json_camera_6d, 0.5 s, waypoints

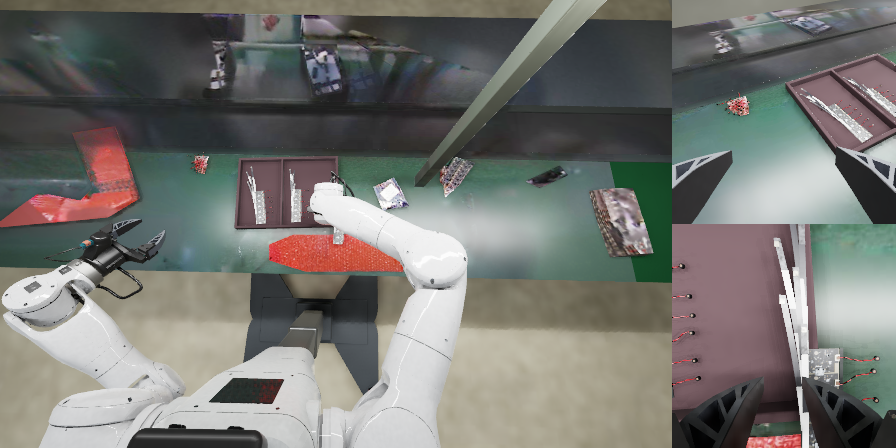R -21 -34 904, 0 6 100, 100 5 0, 31. L -540 12 713, 32 -60 74, 91 40 -7, 90. Camera 938, 0 -21 -98
{"right": {"position": [-0.021, -0.034, 0.904], "rotation": [0.047, -0.997, 0.057, 0.999, 0.047, -0.005], "gripper": 0.031}, "left": {"position": [-0.540, 0.012, 0.713], "rotation": [0.253, -0.695, -0.673, 0.914, 0.399, -0.068], "gripper": 0.090}}

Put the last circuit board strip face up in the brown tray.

{"right": {"position": [0.009, -0.008, 0.891], "rotation": [0.089, -0.995, 0.051, 0.996, 0.088, -0.018], "gripper": 0.055}, "left": {"position": [-0.540, 0.012, 0.713], "rotation": [0.253, -0.695, -0.673, 0.914, 0.399, -0.068], "gripper": 0.090}}
